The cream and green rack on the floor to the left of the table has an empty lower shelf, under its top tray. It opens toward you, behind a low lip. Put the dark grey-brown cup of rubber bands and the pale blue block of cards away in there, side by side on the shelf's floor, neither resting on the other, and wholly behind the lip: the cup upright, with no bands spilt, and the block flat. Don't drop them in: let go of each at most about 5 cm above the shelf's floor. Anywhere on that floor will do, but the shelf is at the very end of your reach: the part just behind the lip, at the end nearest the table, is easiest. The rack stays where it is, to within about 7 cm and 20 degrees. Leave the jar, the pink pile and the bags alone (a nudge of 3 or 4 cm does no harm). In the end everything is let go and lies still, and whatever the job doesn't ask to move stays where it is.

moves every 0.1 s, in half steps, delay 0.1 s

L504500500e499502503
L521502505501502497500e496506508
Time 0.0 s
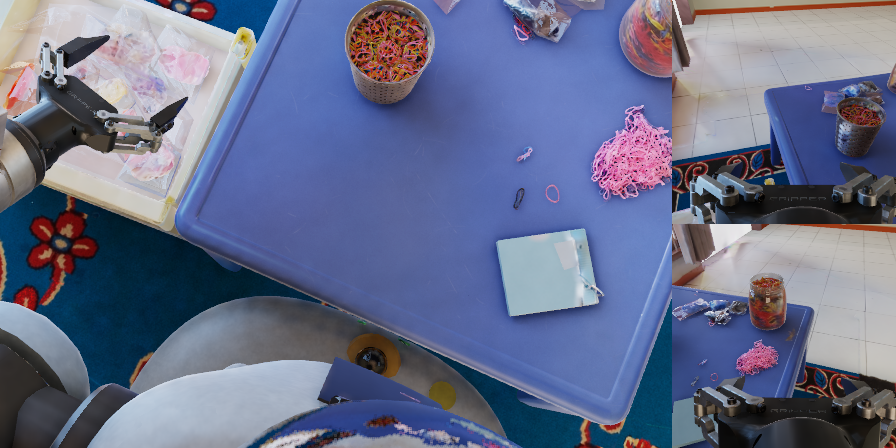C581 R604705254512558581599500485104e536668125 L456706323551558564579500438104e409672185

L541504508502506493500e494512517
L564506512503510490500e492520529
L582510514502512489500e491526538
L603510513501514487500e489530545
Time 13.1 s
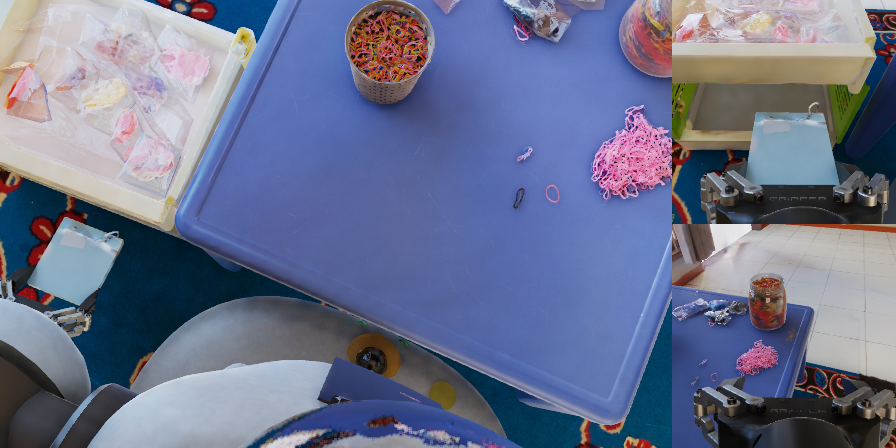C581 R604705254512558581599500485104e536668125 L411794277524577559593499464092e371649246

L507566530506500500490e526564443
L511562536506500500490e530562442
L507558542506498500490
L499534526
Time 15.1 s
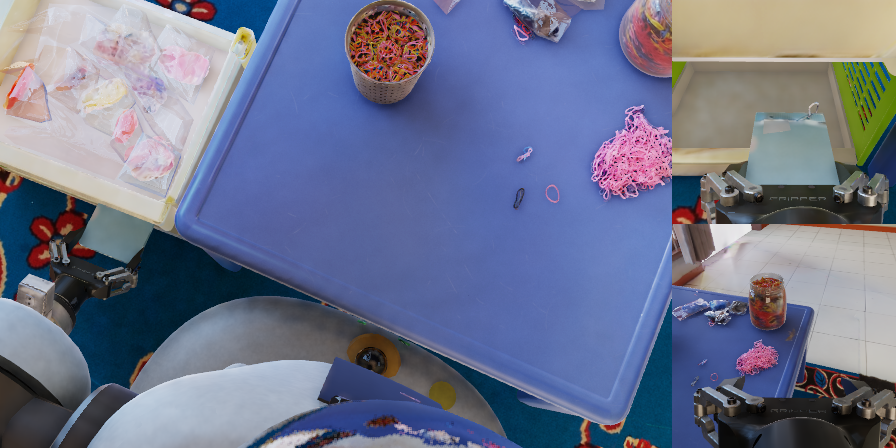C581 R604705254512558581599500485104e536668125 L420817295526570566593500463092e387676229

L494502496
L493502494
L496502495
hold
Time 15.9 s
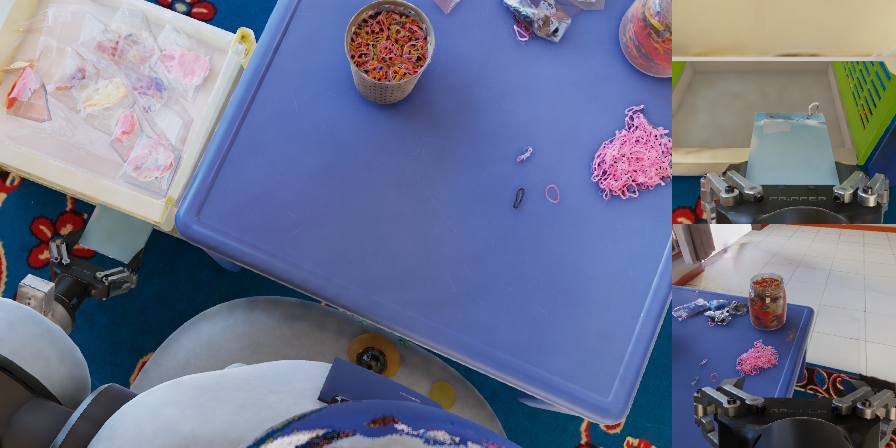C581 R604705254512558581599500485104e536668125 L419818294526571566593500463092e388677228

hold
L509510514
L517520528
L528526545
L530530551
L530532551
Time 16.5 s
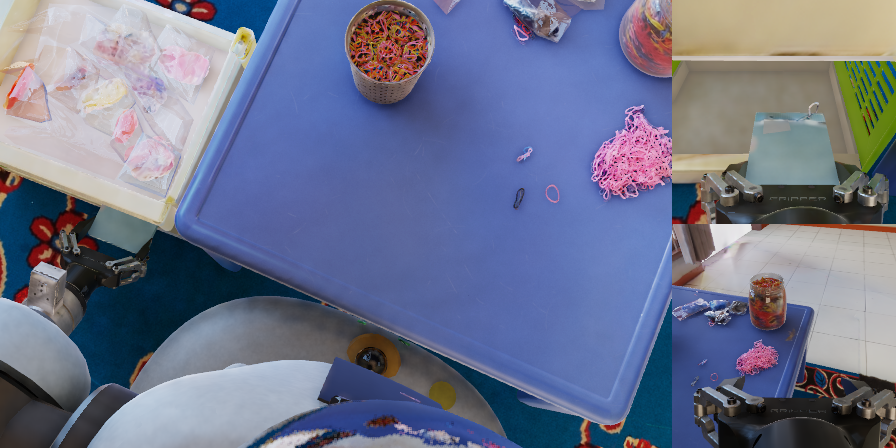C581 R604705254512558581599500485104e536668125 L423823300526571566593500464092e393681231

L528534553e547540517
L528534553e549540518
L525532555
L522530554
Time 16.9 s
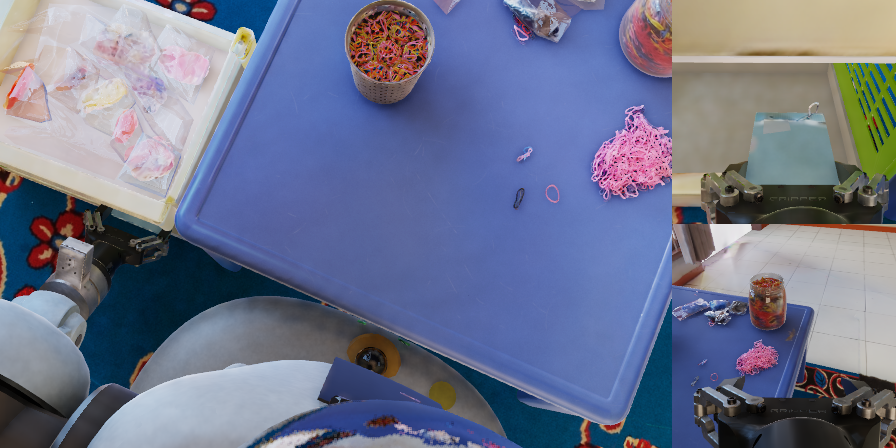C581 R604705254512558581599500485104e536668125 L429830310526571565593500463092e402689235

L519528544
L514524533
L508524521
L506524515
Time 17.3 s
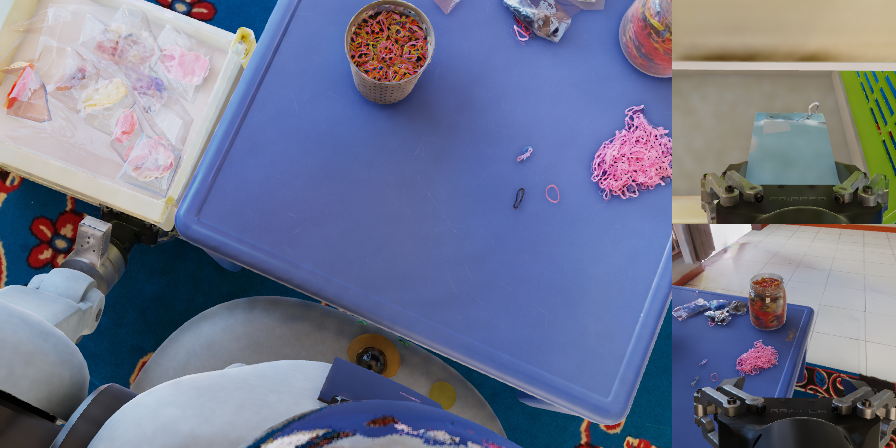C581 R604705254512558581599500485104e536668125 L432835316526571566593500464092e411694240

L504522511
L502516510
L499514509
L500514504
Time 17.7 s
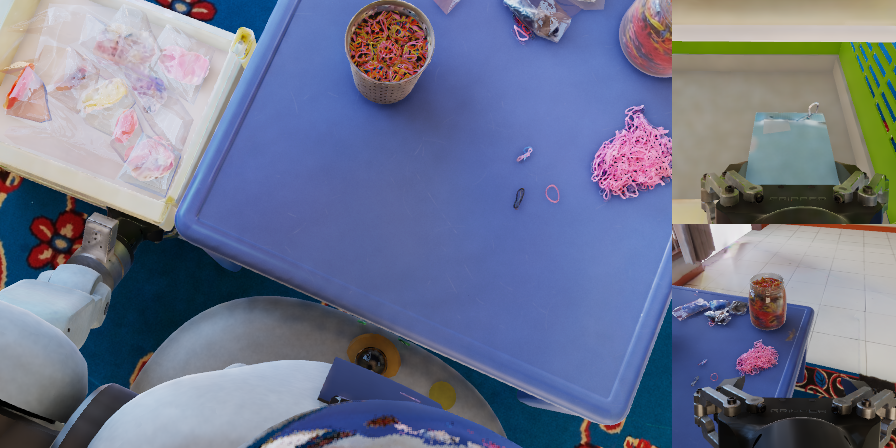C581 R604705254512558581599500485104e536668125 L433838317526571565593500463092e418698244

L500512504
L498512507
L496510508
L496506508500498500514
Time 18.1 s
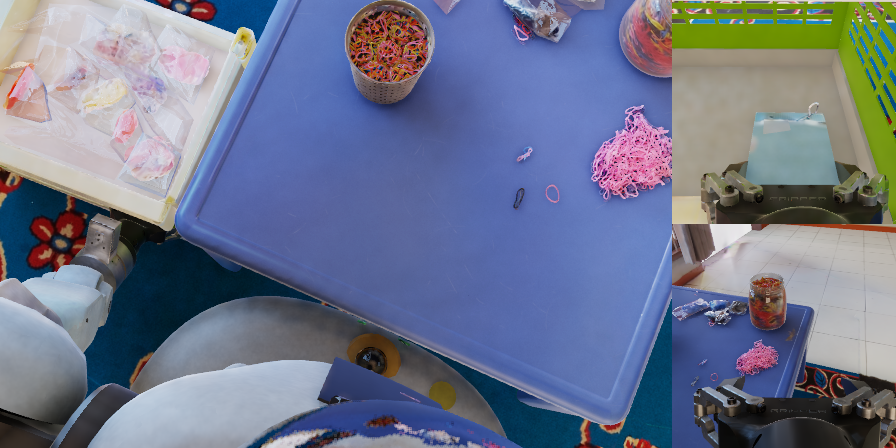C581 R604705254512558581599500485104e536668125 L434841317527571565593499463092e424700247

L494500507501498502513e500500500
L496498506501498502511e491498493
L501498504
L498498505
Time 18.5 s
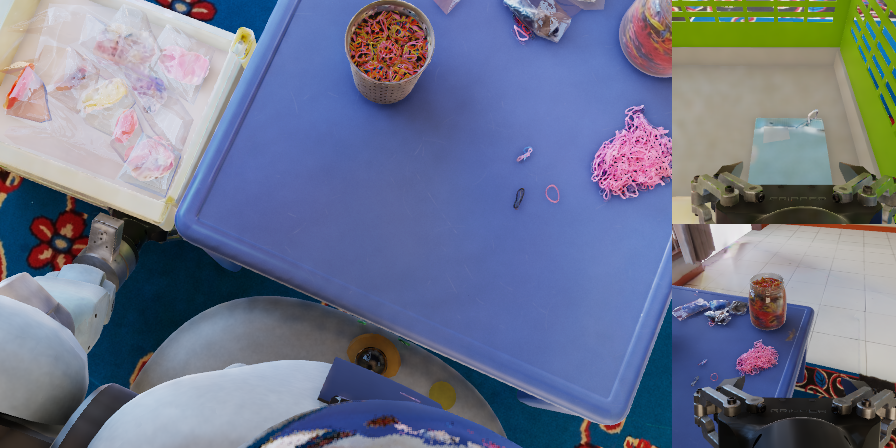C581 R604705254512558581599500485104e536668125 L434841318526571565593500464103e427700248

L497498503
hold
hold
hold
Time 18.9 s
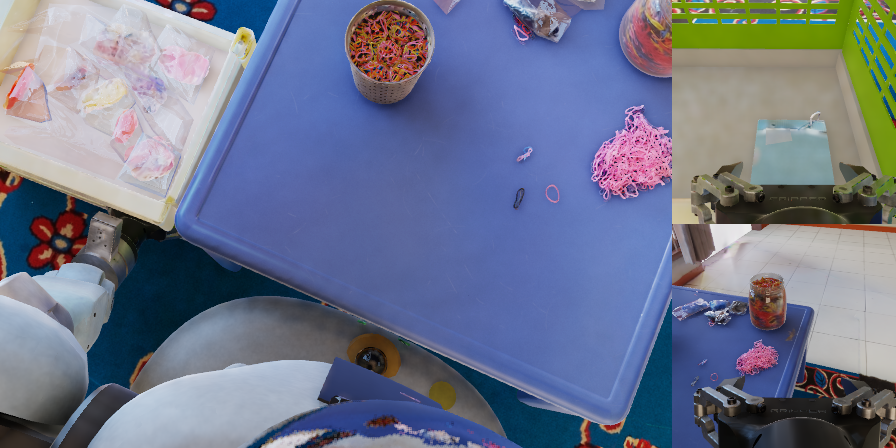C581 R604705254512558581599500485104e536668125 L433841318525571566593500464103e425700248

hold
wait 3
L497480491
L494460483
L494428460
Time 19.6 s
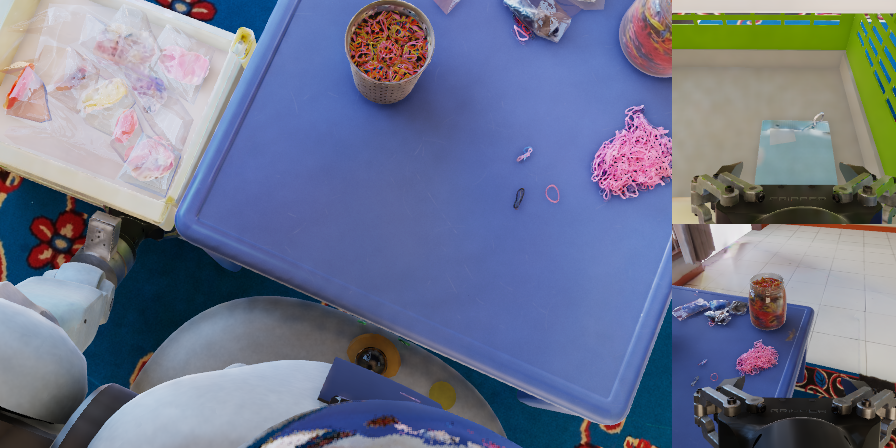C581 R604705254512558581599500485104e536668125 L430838317523572566594502465103e416696242

L499412445
L492406433500502494500
L484408427
L480408429
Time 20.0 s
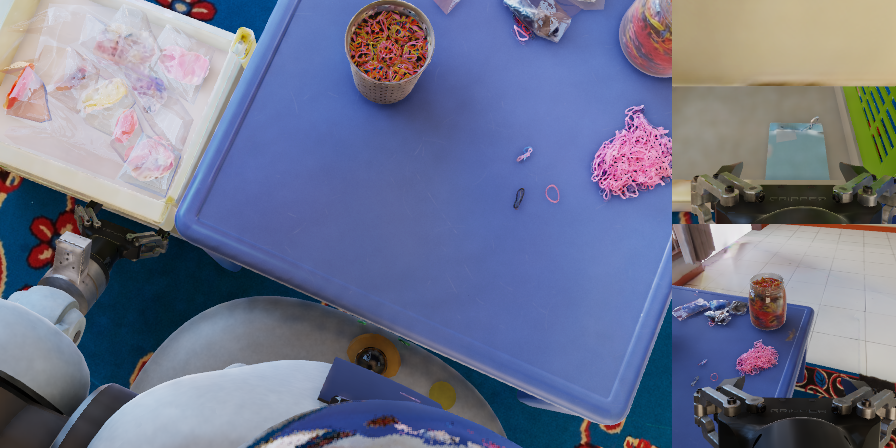C581 R604705254512558581599500485104e536668125 L425820305525571566593501465103e393681230

L478408429
L485398442
L491392452501502497500e439404469
L505386473503504497500e447404479
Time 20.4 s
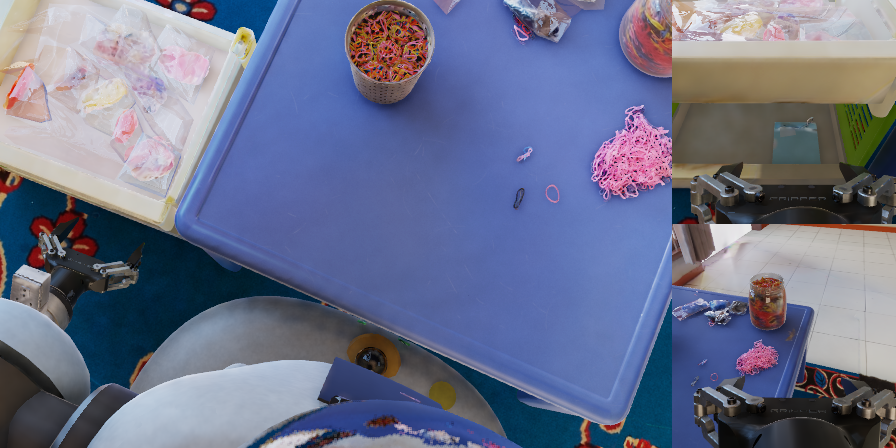C581 R604705254512558581599500485104e536668125 L420801294525571566593500464103e378662224

L509382484505502496500
L515380494505502496500
L517382494505502496500
L519382495505502496500
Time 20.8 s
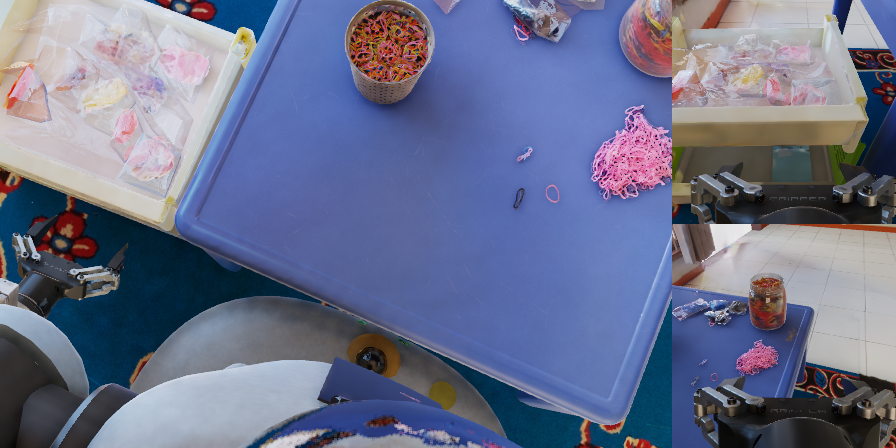C581 R604705254512558581599500485104e536668125 L421778292527568568593501463103e369643225

L521382494503504497500
L536386499502506495500e482408515
L549390505502506495500e491418503
L557406515505506496500
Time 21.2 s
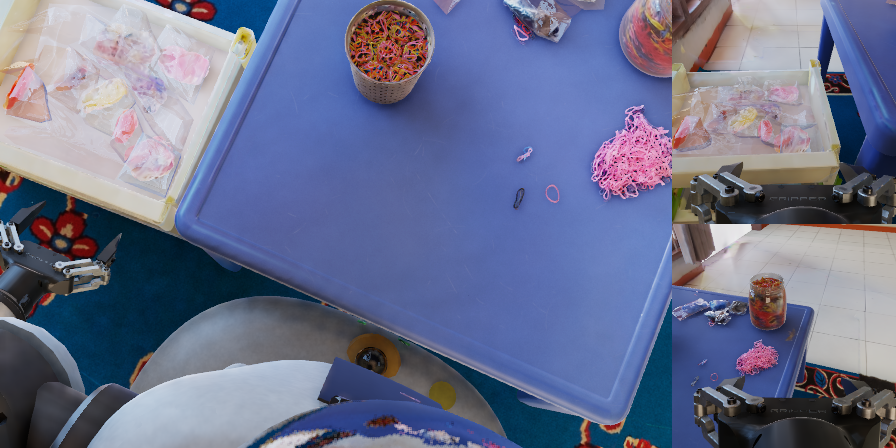C581 R604705254512558581599500485104e536668125 L426755293530566569592500460103e365626230

L565422521505508496500
L566442522503508497500
L563454519503508497500e499492498
L562464524503508497500e500506496
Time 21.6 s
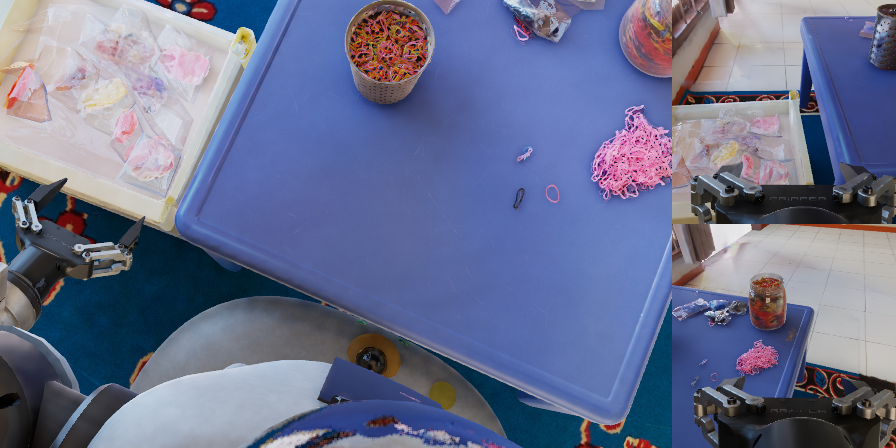C581 R604705254512558581599500485104e536668125 L439743297535563569589500454103e364620233

L561472526503508497500
L567476531503508497500
L569478530503508497500
L570480527503508497500
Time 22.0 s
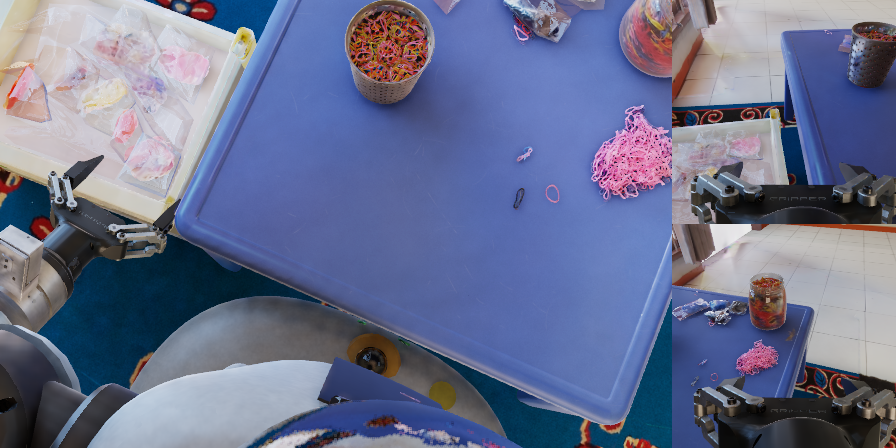C581 R604705254512558581599500485104e536668125 L451738302540562568586500450103e364623235

L568482528503508497500
L568484528503508497500
L568482528503508497500
L568482528503508497500
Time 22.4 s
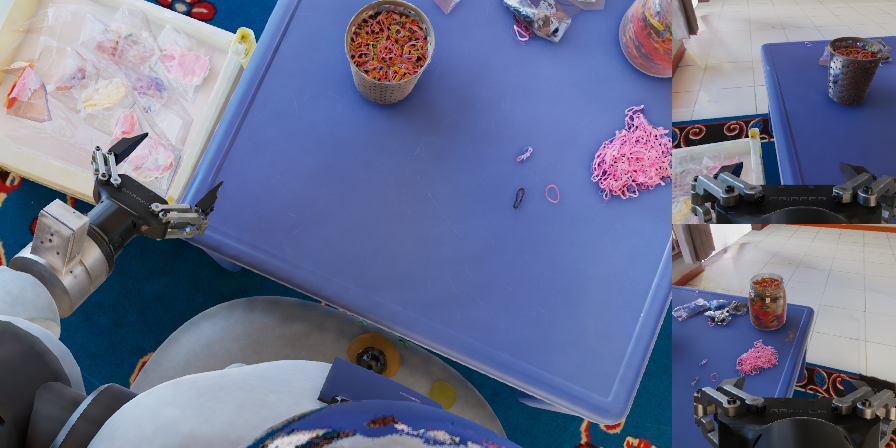C581 R604705254512558581599500485104e536668125 L464736307544561566583500445103e365630238

L569482530503508497500
L569482530502508495500
L570482527502508495500
L568482528503508497500
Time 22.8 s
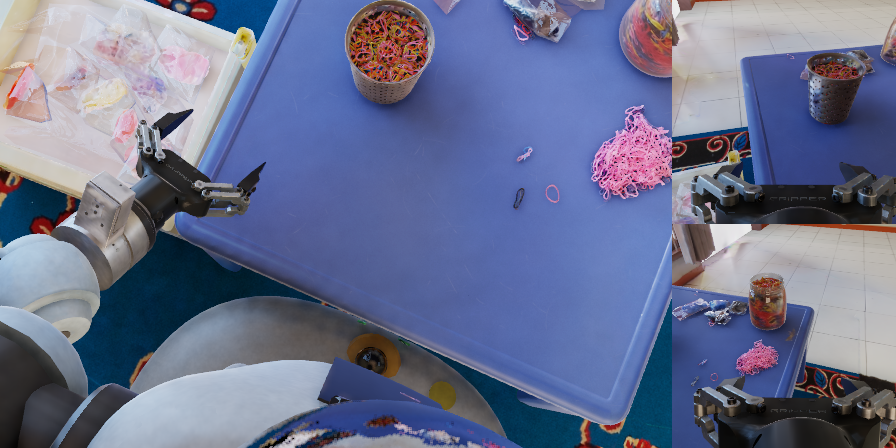C581 R604705254512558581599500485104e536668125 L477733313549559564580500439103e367640240

L570480527503508497500
L571480529503508497500
L571480529502508495500
L564482528502508495500
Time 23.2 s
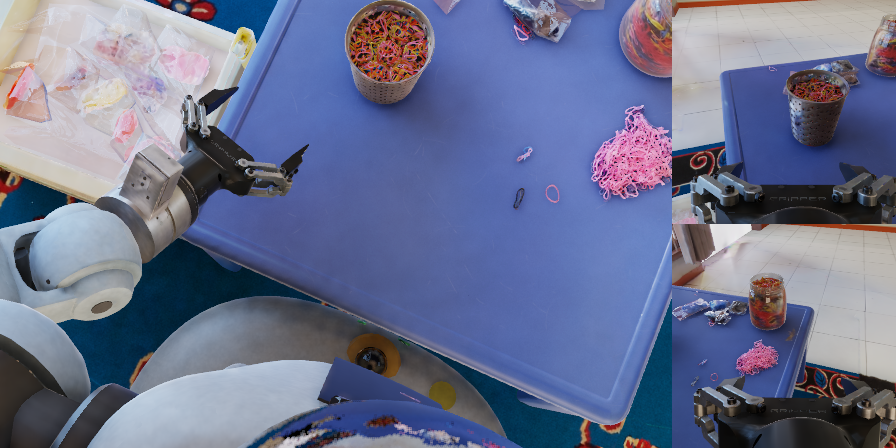C581 R604705254512558581599500485104e536668125 L490729318553557562576500435103e371651241

L551486524503506497500
L541492519
L525496510
L521498509501504497500
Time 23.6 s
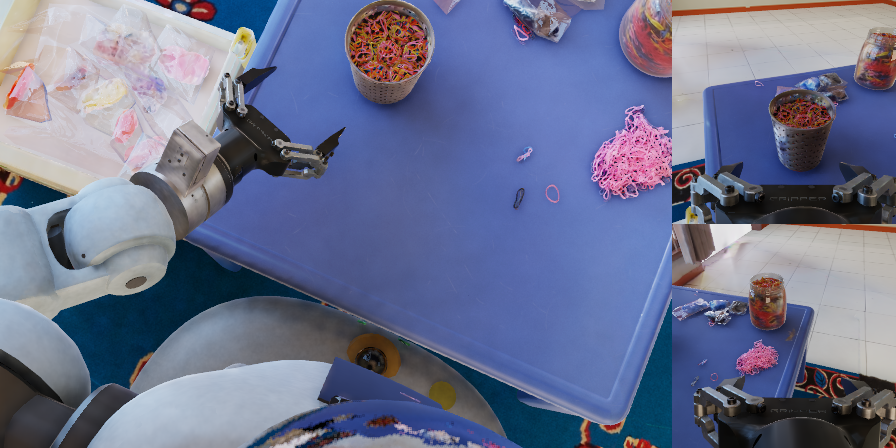C581 R604705254512558581599500485104e536668125 L498727321556556561574500433103e375659243

L521498509
L519498510
L517498506
L515500505500502500500
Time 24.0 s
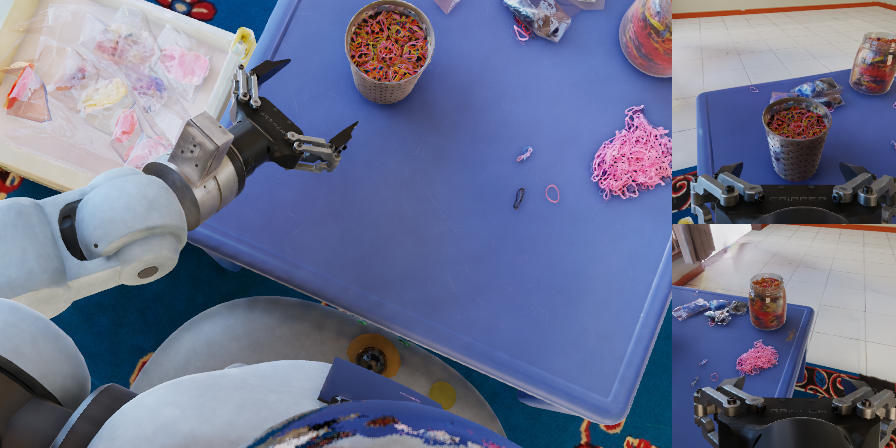C581 R604705254512558581599500485104e536668125 L502726323557555561573499431103e376662244

L513500506
L513500506
L515500505500502500500
L510500505
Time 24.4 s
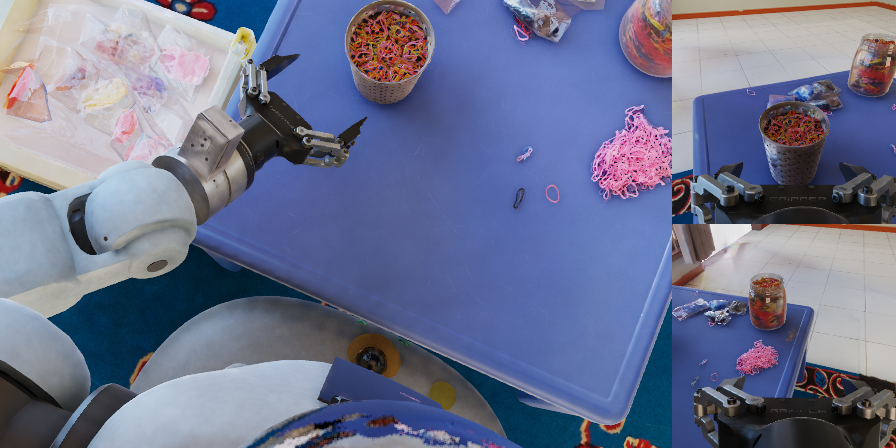C581 R604705254512558581599500485104e536668125 L504726324558555560572500430103e378664245

L505500502
L502504499
L502504499
L502504499
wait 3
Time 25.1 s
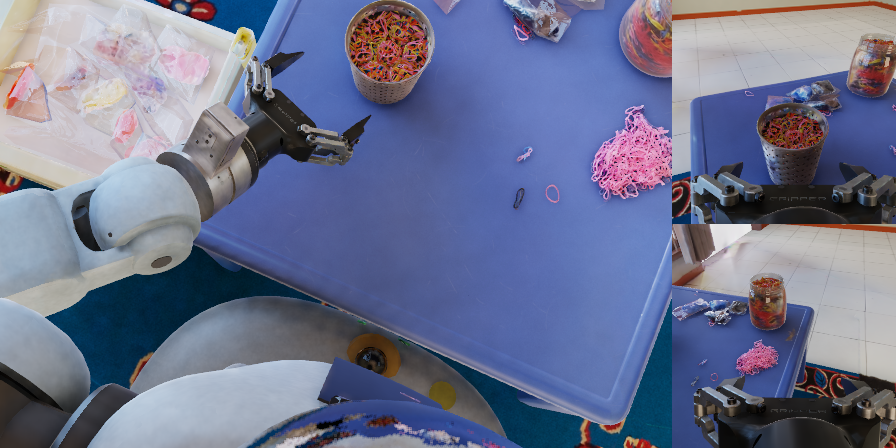C581 R604705254512558581599500485104e536668125 L505726324558555560572500430103e379666245

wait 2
L515508512
L530516523
L540524534
L542530538
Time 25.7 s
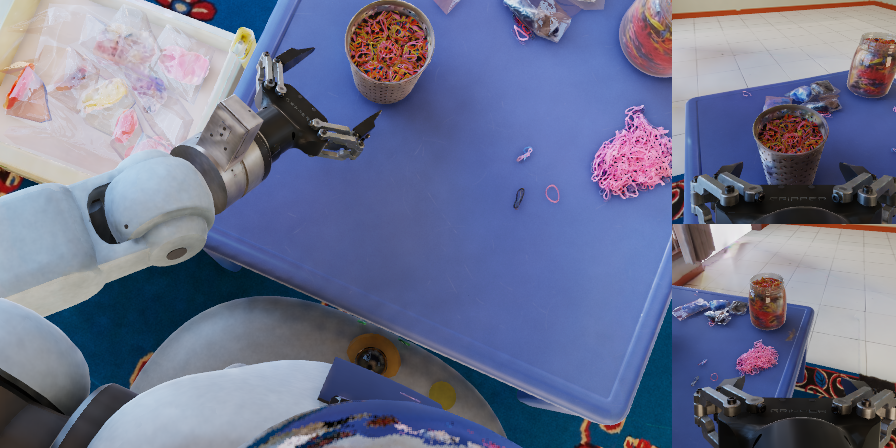C581 R604705254512558581599500485104e536668125 L510729328558555560572500430103e383671246

L527520526
L522520524
L522520524
L522522524e521518522
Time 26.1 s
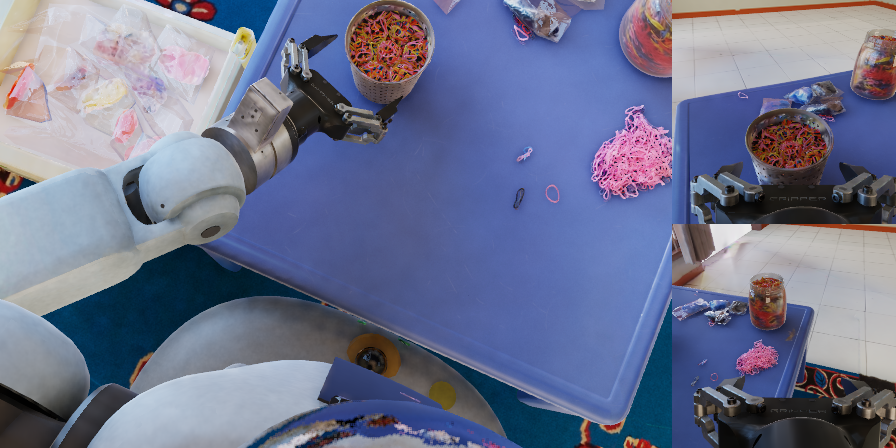C581 R604705254512558581599500485104e536668125 L516733333558555560572500430103e389678249

L510512515e509506518
L509510512
L509510512
L511512511
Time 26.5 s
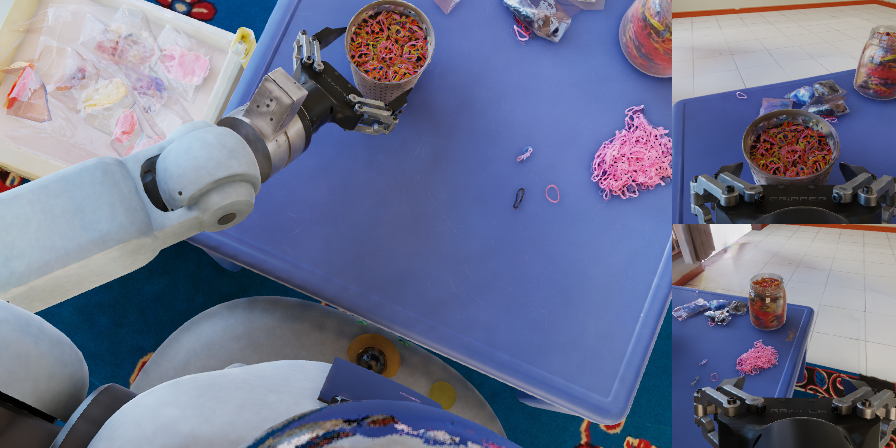C581 R604705254512558581599500485104e536668125 L518735336558555560572500430103e392680252

L508510510
L508508510
L508508510
L507508508e504500516
